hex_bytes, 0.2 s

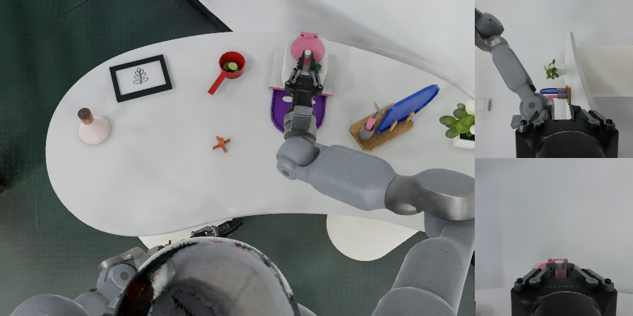R 177 1016 712, 15 3 99, 99 -1 -15, 16. L 3 1078 289, 89 0 46, 0 100 0, 31. Camera 1143, 0 92 39, 100 0 0

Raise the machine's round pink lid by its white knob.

82A7F680980174C7FBFFF800800800800800800AE9
